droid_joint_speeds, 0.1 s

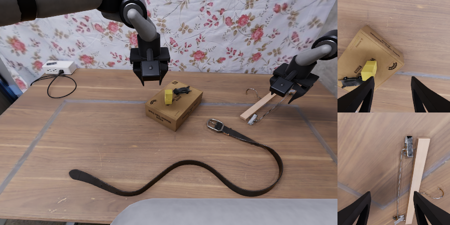R joints -78 65 -74 -86 -12 -26 -70, 495 -324 151, 6 -7 -100, 77 64 0, 54. L joints -85 42 -70 -85 -7 -50 -80, 485 107 210, 0 1 -100, -11 99 0, 46. Torso joints 640. Base. Camera 66 61 503, 70 -1 -71, 0 -100 2

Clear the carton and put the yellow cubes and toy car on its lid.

done
